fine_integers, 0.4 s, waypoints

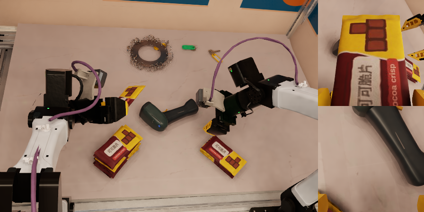R 292 -111 95, 20 50 -84, 98 -15 14, 71. L 271 165 175, 42 -80 -43, -48 -60 64, 66. Camera -239 205 887, 58 -18 -80, -10 -98 14
29172,-11116,9520,-20784,-18662,-7320,7109,27111,16477,17472,20841,-3145,7872,6563

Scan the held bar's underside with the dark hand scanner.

32344,-8189,9849,-17137,-21860,-5757,7112,30928,15474,20968,18614,-1073,6638,2375
